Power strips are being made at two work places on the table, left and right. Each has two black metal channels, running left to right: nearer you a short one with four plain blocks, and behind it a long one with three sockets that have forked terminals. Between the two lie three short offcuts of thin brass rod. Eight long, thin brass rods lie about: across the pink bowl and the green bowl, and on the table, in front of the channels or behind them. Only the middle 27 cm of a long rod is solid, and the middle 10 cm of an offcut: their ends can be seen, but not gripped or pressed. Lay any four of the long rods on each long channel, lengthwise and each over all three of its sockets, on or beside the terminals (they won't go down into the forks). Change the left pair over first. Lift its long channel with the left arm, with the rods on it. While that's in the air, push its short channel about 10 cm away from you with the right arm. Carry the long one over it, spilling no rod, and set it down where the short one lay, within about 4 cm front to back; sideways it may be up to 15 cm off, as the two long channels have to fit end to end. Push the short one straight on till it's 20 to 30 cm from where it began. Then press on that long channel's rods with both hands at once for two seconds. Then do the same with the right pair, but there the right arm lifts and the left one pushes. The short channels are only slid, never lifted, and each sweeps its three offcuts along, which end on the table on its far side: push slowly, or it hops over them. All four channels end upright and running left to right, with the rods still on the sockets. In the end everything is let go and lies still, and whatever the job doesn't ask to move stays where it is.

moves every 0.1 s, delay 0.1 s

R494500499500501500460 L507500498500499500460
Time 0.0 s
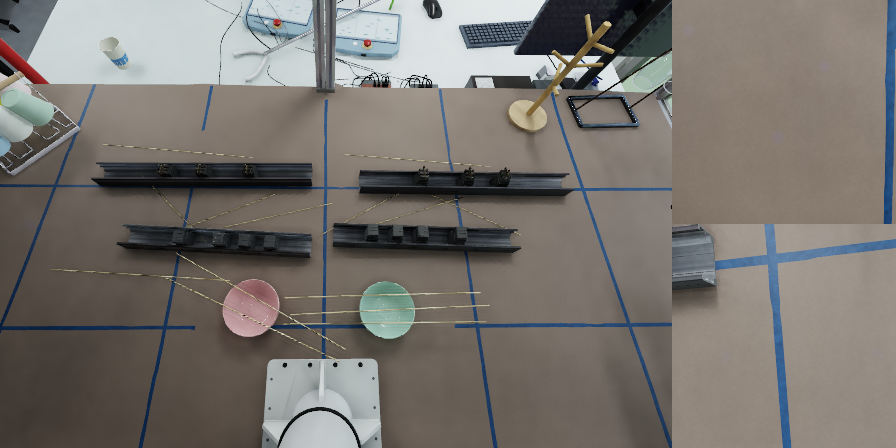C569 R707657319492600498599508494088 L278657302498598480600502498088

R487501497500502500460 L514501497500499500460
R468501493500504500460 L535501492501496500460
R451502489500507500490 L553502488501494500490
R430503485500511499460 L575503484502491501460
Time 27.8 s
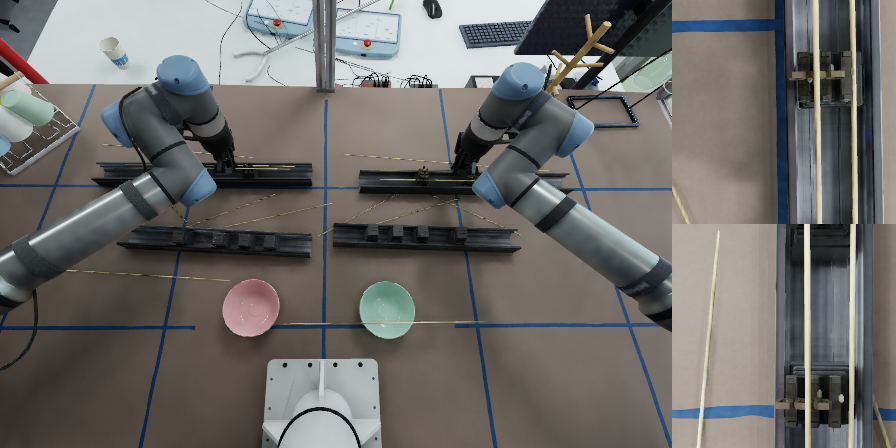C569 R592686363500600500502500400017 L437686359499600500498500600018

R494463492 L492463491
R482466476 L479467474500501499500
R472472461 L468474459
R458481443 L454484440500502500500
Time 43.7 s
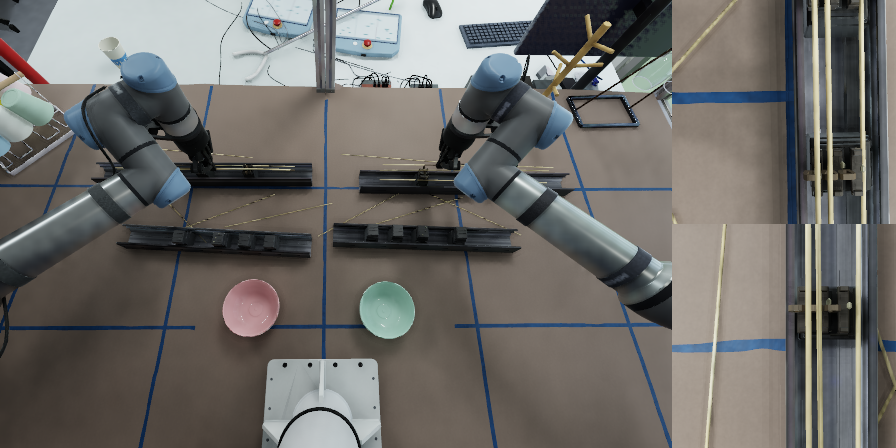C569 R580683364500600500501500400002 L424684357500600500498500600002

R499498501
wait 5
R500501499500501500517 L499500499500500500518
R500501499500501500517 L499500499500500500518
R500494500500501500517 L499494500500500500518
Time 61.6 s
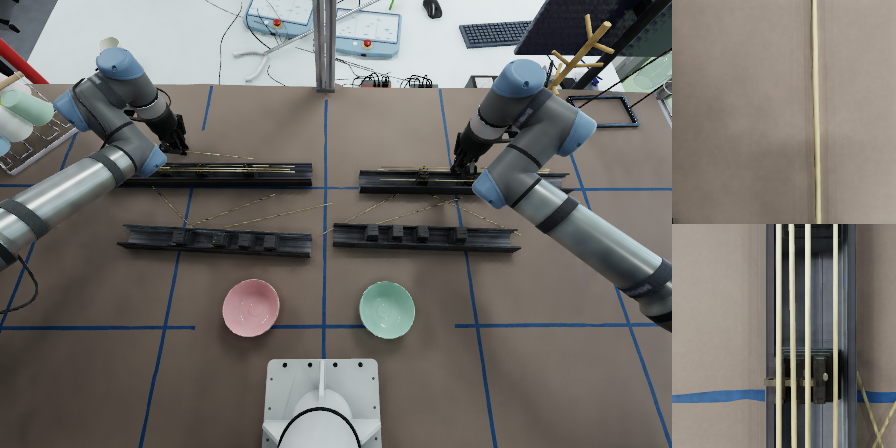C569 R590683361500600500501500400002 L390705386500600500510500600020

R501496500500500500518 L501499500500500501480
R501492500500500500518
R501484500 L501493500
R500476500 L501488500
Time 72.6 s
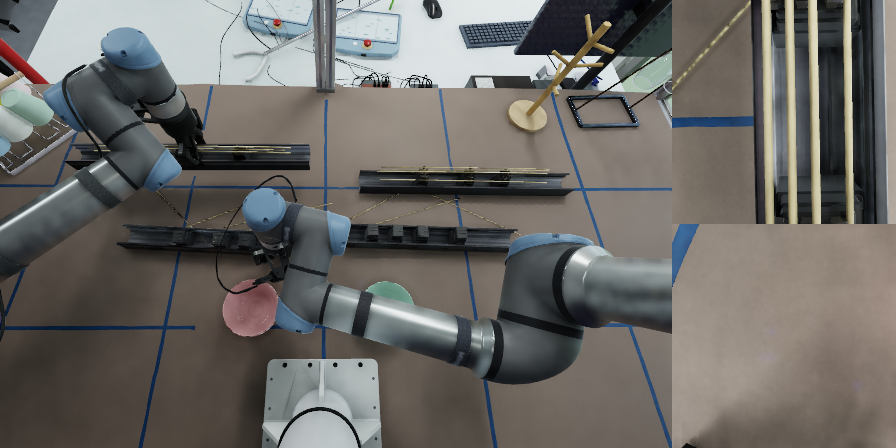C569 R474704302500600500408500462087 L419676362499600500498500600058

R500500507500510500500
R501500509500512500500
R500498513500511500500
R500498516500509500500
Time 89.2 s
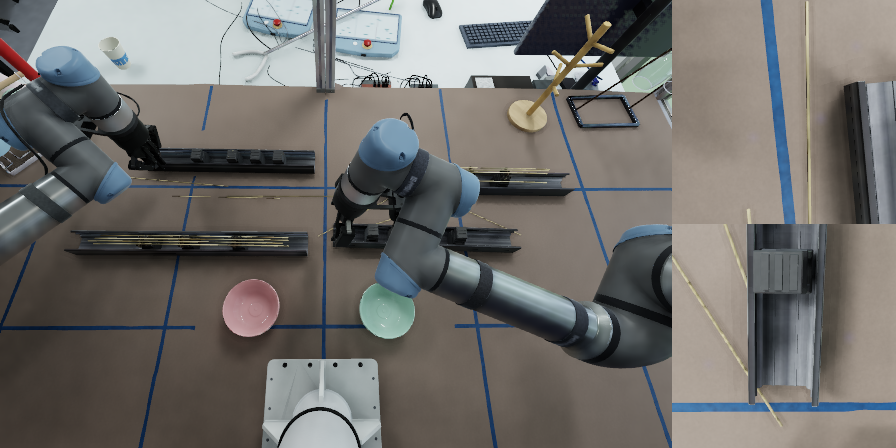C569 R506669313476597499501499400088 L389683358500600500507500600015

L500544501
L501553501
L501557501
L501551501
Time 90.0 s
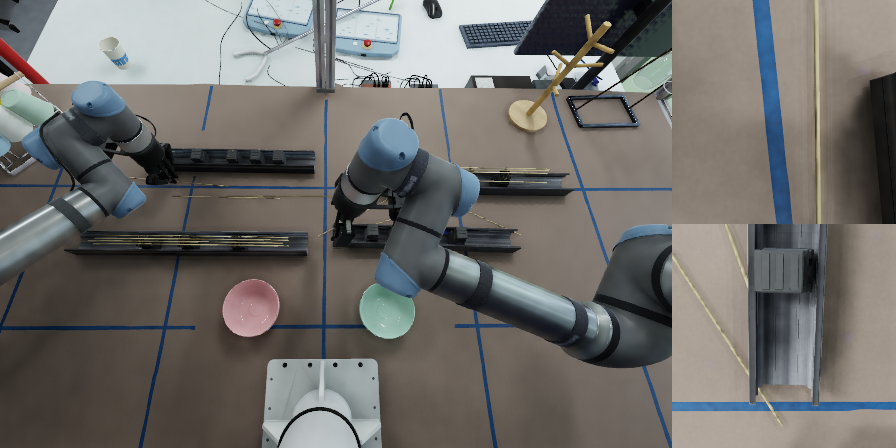C569 R506668313476597499501500400088 L389702358500600500507500600015

L502508500
L501505500
L501503500
L501502500
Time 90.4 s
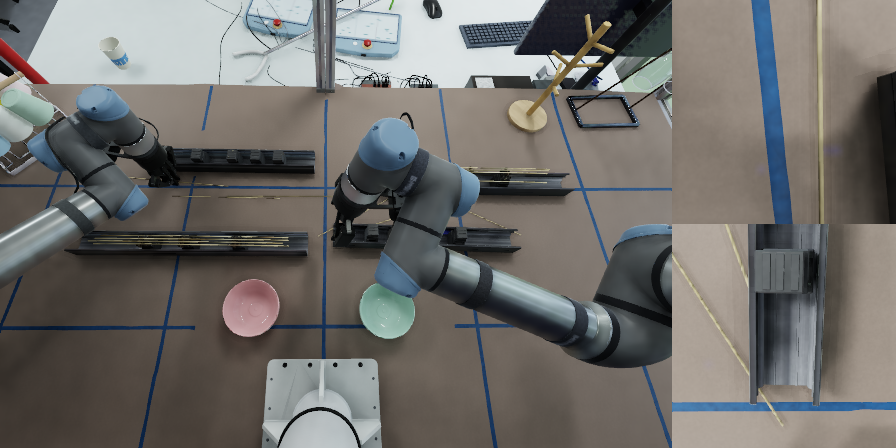C569 R506668313476597499501500400088 L389704358500600500507500600015

hold
hold
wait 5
L500500500500501500486
L500500500500501500486
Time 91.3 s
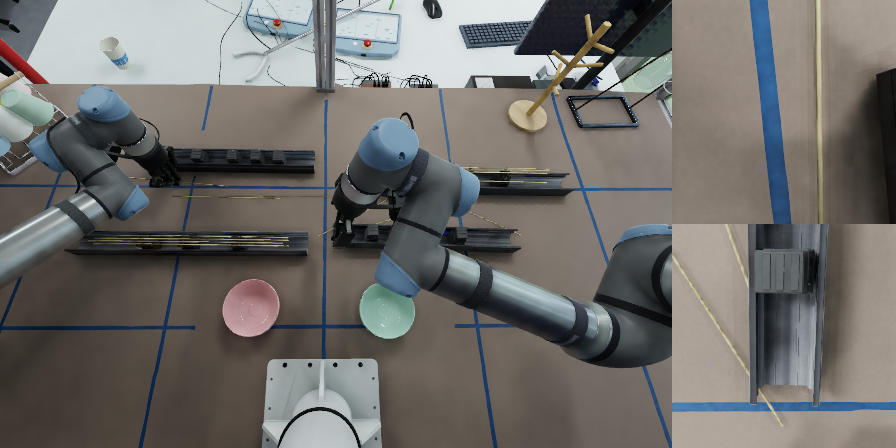C569 R506668313476597499501500400088 L389705358500600500507500600015

L500500500500501500486
hold
L499492499
L499486499
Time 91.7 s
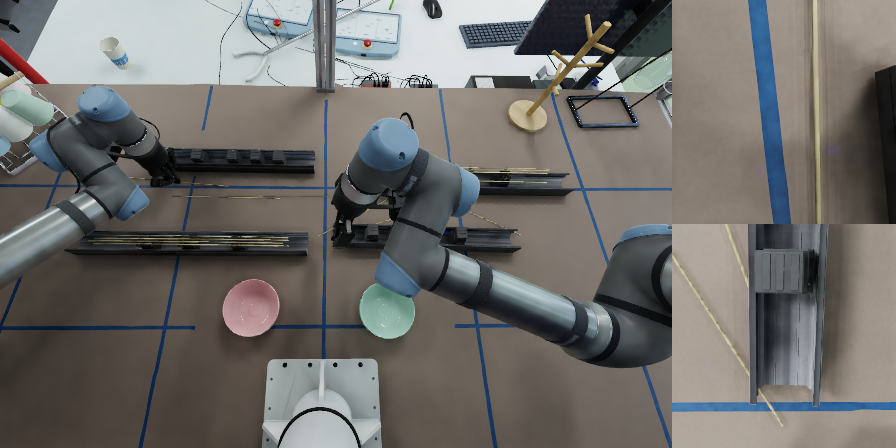C569 R506668313476597499501500400088 L389705358500600500508500600002

L499472499
L498459500
L498453500
L498451500
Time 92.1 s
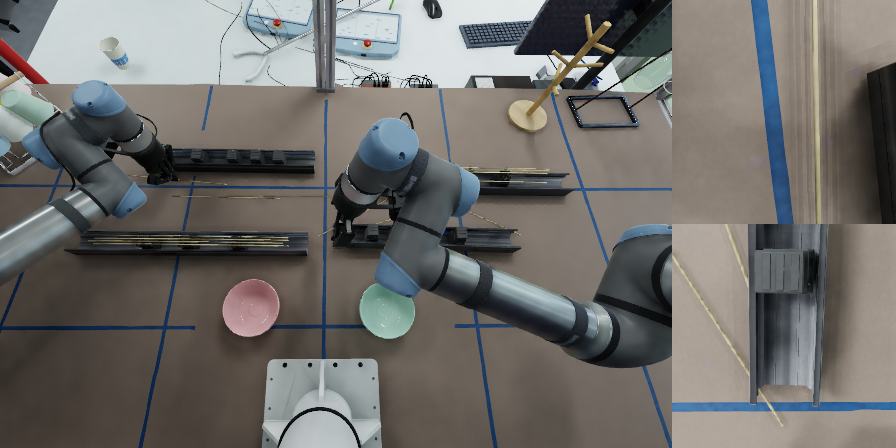C569 R506668313476597499501500400088 L390699358500600500508500600002

L498458500
L498467500
L498478500
L498486500
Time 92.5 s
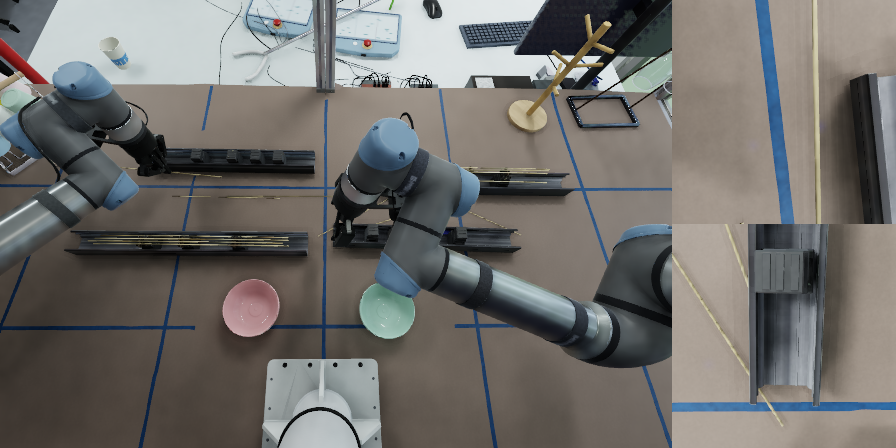C569 R506668313476597499501500400088 L390689358500600500508500600002

L498492500
L498495500
L498497500
L499498500
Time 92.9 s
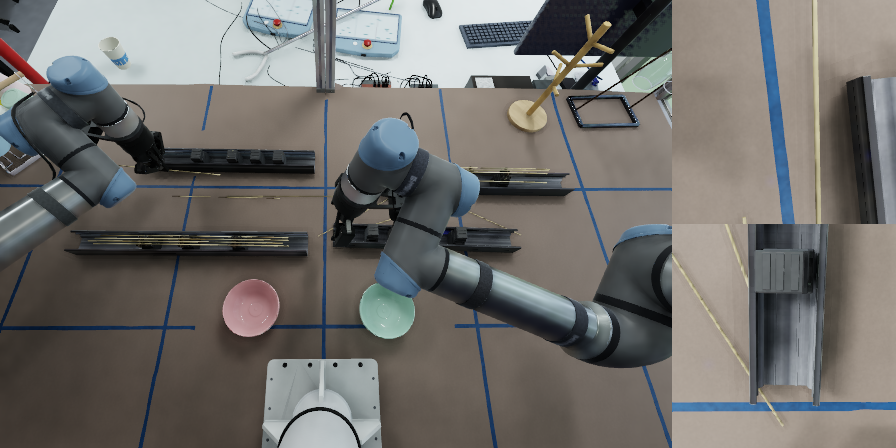C569 R506668313476597499501500400088 L389687358500600500508500600002

hold
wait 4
L500497505
L500494510
L500489528500498501499
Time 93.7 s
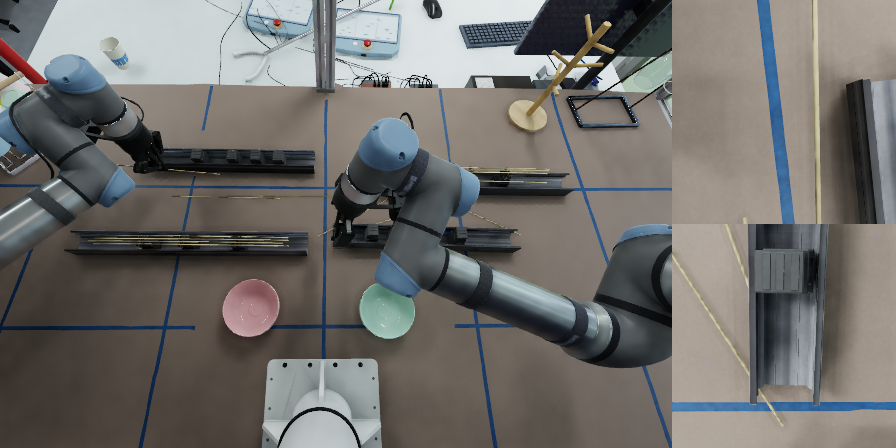C569 R506668313476597499501500400088 L389686358500600500508500600002

L501486543500496501499
L502488562500494500499
L502491576500493500498
L502496579500493500498
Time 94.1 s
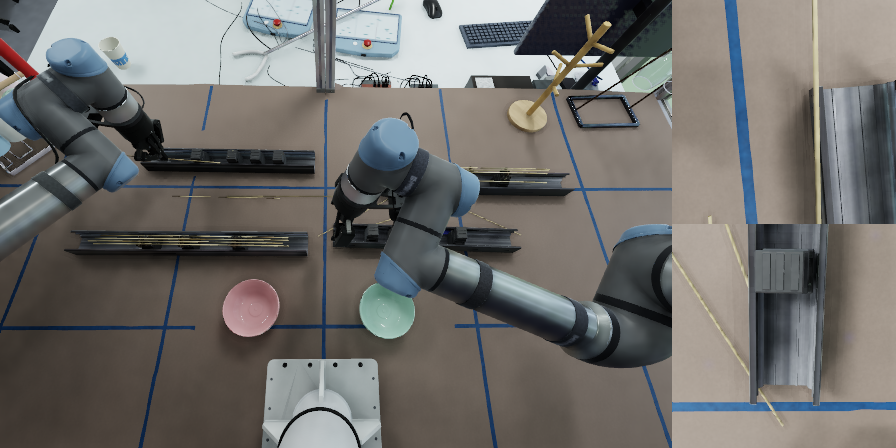C569 R506668313476597499501500400088 L389684367499600500505500600002

L503499578500494500499
L502513564500495500499
L502526549500497500499
L502542532
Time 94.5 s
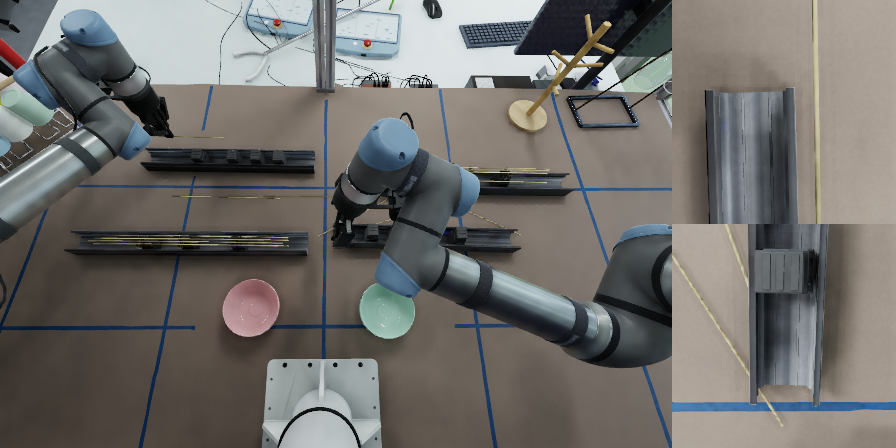C569 R506668313476597499501500400088 L389684385499600500500500600002

L501553519
L502554509
L502551504
L502539501
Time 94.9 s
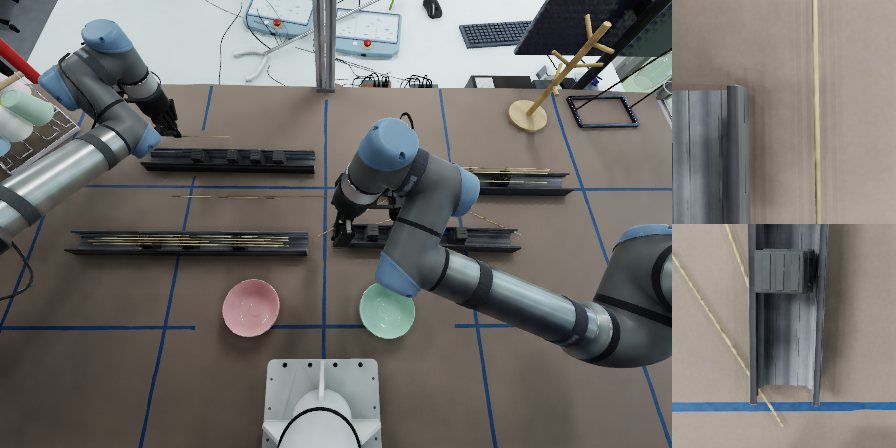C569 R506668313476597499501500400088 L389695391499600500499500600002

L502529500
L503518500
L503511500
L503506500
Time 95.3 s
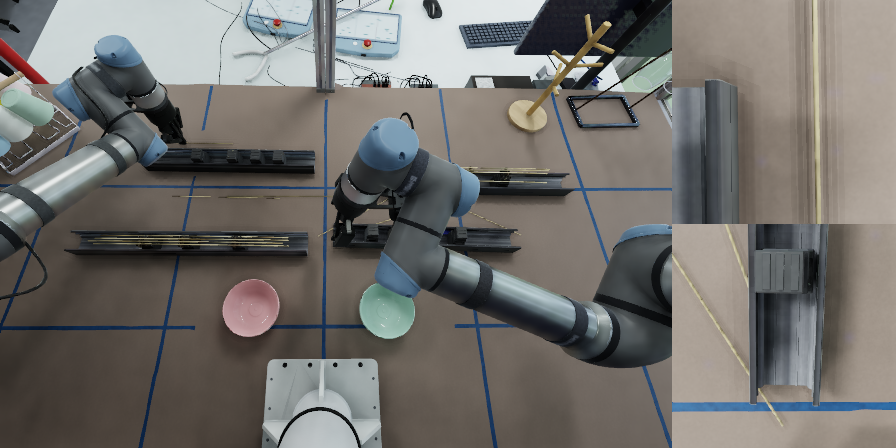C569 R506668313476597499501500400088 L389703392499600500499500600002

L502504500
L502502499
L502502499
L502501499
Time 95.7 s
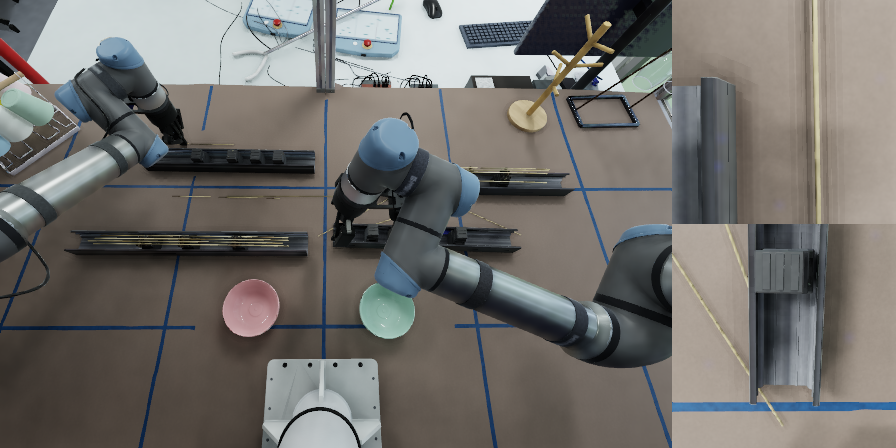C569 R506668313476597499501500400088 L389704391499600500499500600002

hold
hold
hold
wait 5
L499501500500500500514
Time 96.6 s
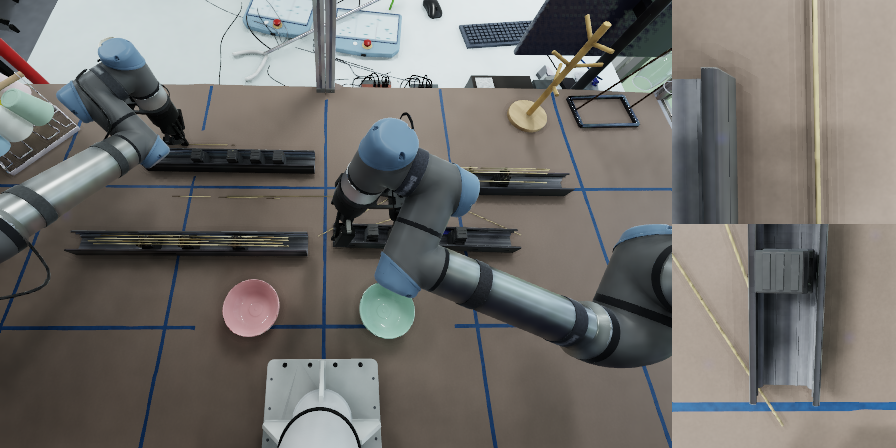C569 R506668313476597499501500400088 L390704391500600500499500600002

L499501500500500500513
L499494500500500500513
L499487500500500500513
L499467500
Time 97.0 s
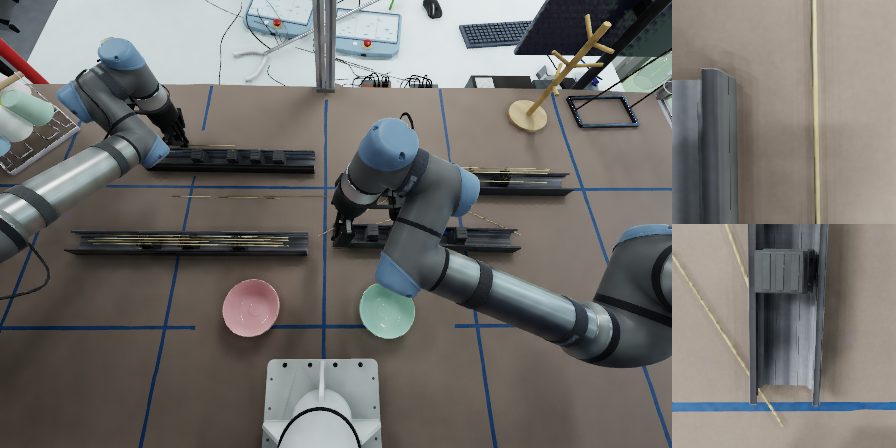C569 R506668313476597499501500400088 L389704391499600500499500600014

L499448501
L502439498
L505435494
L517448479
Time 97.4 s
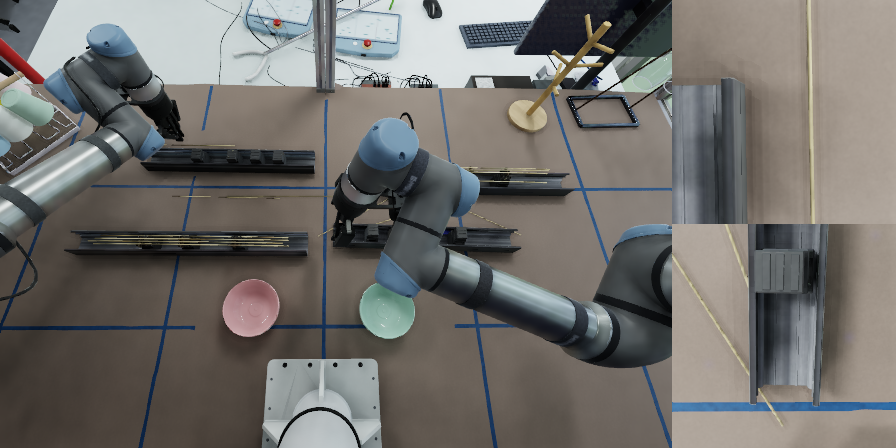C569 R506668313476597499501500400088 L390694391499600500499500600015

L527461465
L542476446
L554486431
L563493420
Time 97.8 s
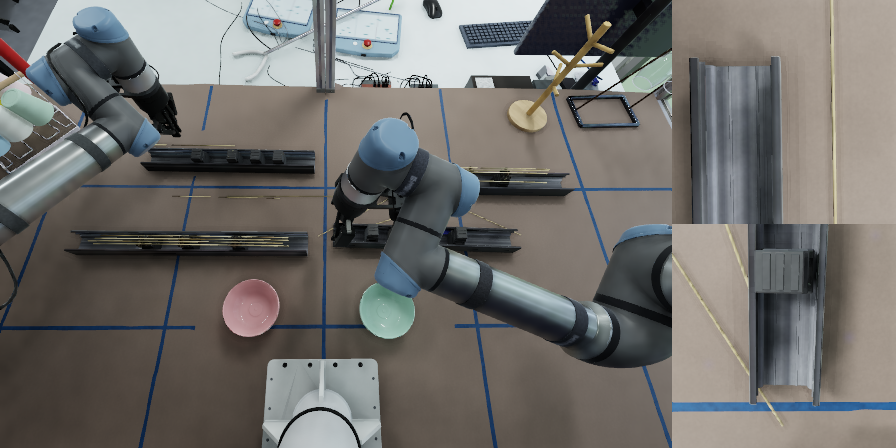C569 R506668313476597499501500400088 L395684384500600500499500600015

L568496414
L567499415
L564501418
L555506429
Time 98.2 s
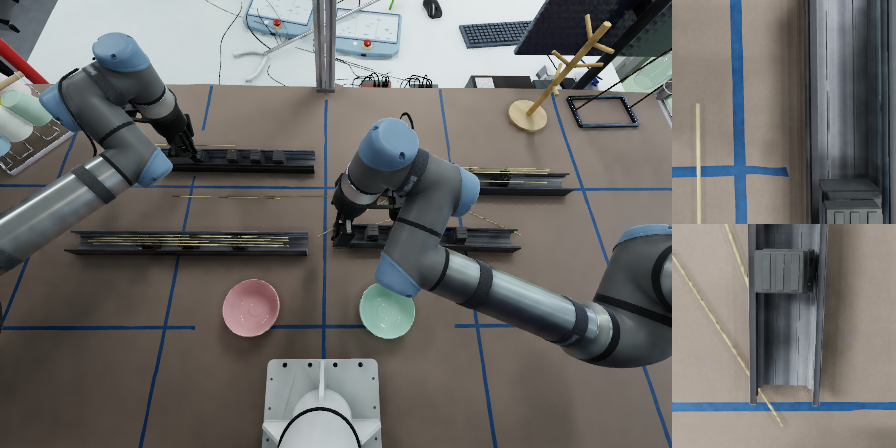C569 R506668313476597499501500400088 L411683365499600500499500600015

L547509439
L536510454
L526510467
L517507479
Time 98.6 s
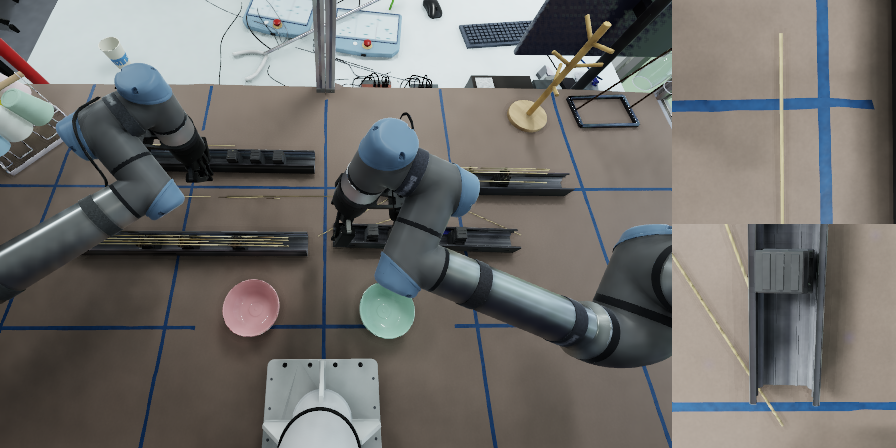C569 R506668313476597499501500400088 L423684350499600500499500600015

L510505488
L506503494
L503501497
L502500498
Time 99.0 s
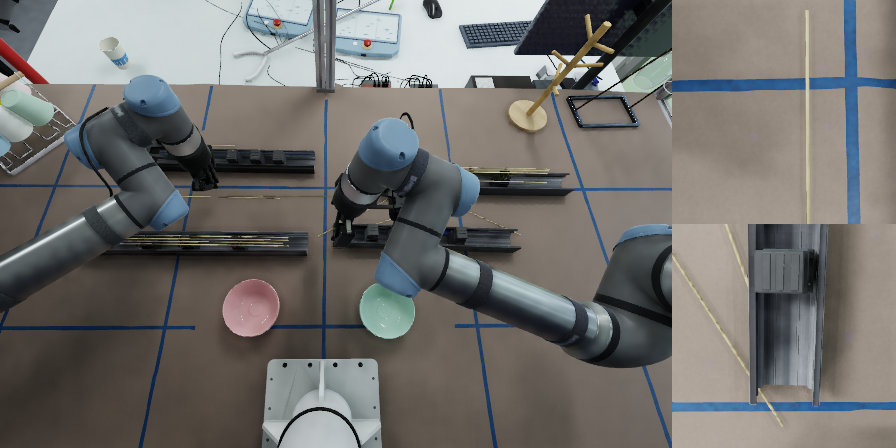C569 R506668313476597499501500400088 L426686346499600500499500600015

L502500499
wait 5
L500505500
L500510501
L500524501500501500500
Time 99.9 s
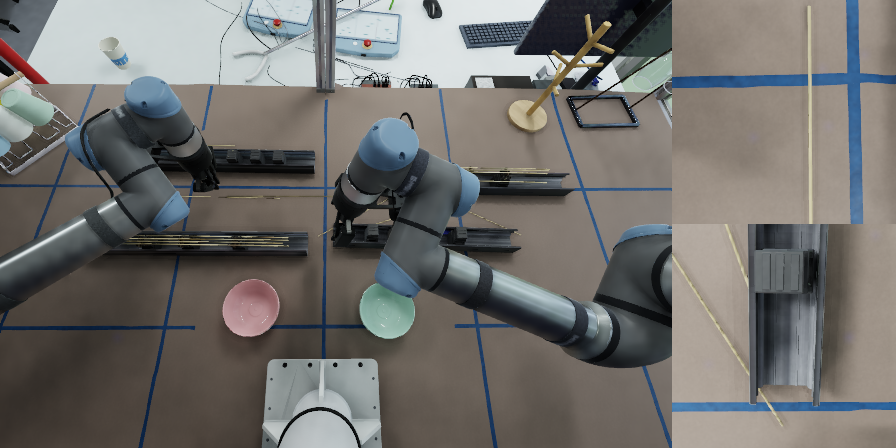C569 R506668313476597499501500400088 L427686346500600500499500600015

L499537501
L500545501
L500548500
L500542500
